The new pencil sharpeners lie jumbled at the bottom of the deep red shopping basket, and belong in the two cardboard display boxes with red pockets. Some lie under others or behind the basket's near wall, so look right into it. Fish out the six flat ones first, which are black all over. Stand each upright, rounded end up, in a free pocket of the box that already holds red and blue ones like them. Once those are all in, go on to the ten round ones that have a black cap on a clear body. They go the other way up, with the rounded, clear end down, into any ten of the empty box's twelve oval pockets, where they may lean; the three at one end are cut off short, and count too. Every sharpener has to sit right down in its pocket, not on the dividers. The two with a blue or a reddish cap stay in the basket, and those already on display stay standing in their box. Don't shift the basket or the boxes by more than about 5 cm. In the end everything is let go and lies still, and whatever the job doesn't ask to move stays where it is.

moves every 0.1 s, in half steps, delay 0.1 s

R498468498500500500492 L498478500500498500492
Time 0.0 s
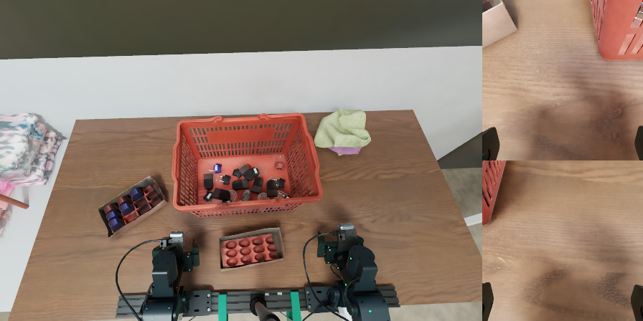C563 R580711292499559581600493506092 L453716284494564577600504505092

R498438496498500500492 L496454498500498500492
R492384498498498502484 L484418495502490498484
R482344503500496504484 L476380497508482496484
R465332510494490506484 L454376496506466494484
R455334518488490507487 L442386493504454492487
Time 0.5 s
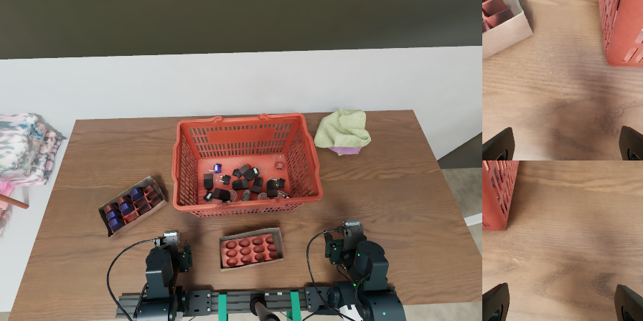C563 R577696291496564576599494510068 L450706282488567574599504513069

R441344529484490507493 L426402505498446490493
R430352537484492509500 L419410516495444488500
R412376548482496507500 L414420536485448485500
R397396557482498507500 L416426552481454485500
R383432569482504505500 L421430568477462487500
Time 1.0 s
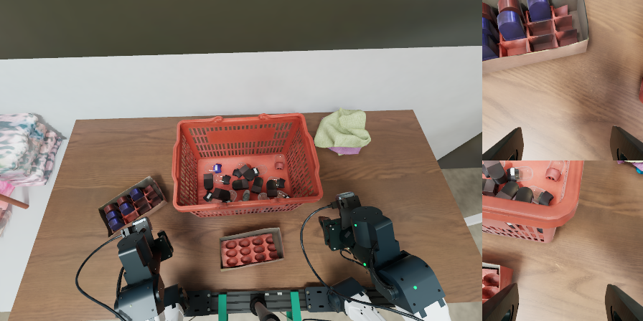C563 R562668296485577561597499525058 L436690285472576559590498544059

R376456574482510503500 L426434575474468489500
R372480576484516503500 L436434577476474495500
R370494578488520501500 L444438576478478497500
R372502574490524502500 L457444560488484501500
R370508574492526500500 L466452550494488504500
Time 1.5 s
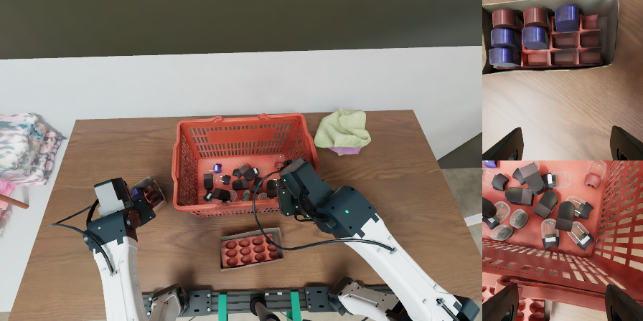C563 R534666311488588546597501524058 L424682299473591533581503558059

R381514569496526500500 L479466527498492506500
R389516565498526500500 L487472519502496506500
R416508550500522500500 L492478510504498506500
R434500541504518502500 L494478510506498506500
R463492524506512502500 L494478510506498506500
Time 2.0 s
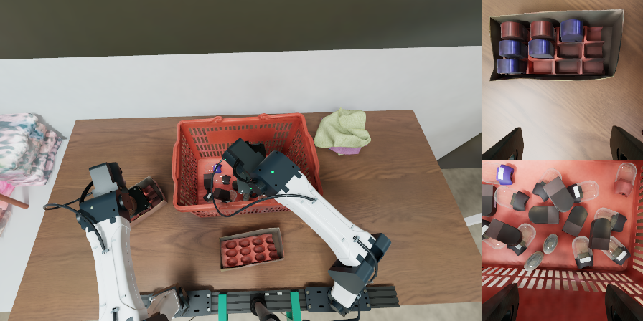C563 R511672323497592538599498512058 L422680303473592528579505561059

R481488513508508502500 L494478510504498506500
R492486508508506502500 L494482508504498504500
R492488506508504500500 L496492504
R492488506508502500500
R492488506506502500500
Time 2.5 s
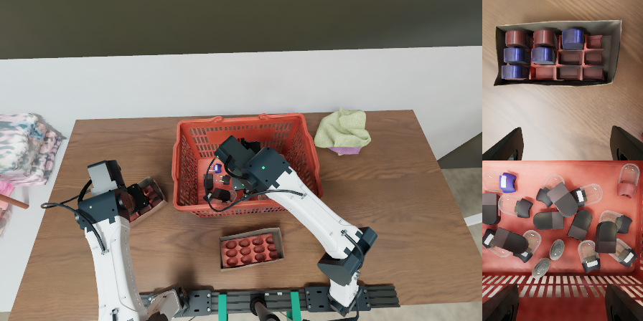C563 R509672325498592539600498508058 L421677304470591530579505561059

R494492506
R498498504
R498504502
hold
hold
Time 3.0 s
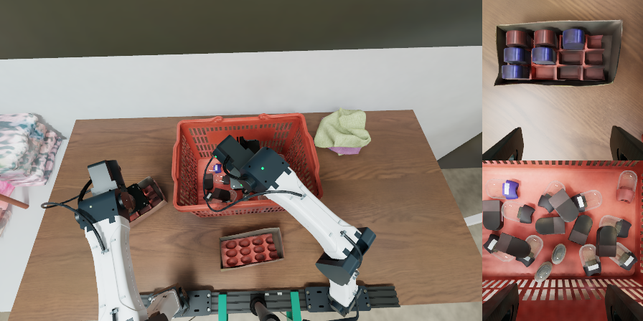C563 R508671326498591542600498507058 L421677304470591530579506562059

hold
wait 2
R520522509492500500500
R539544518482500497500
R569582521470498497500
R593604524462498500500
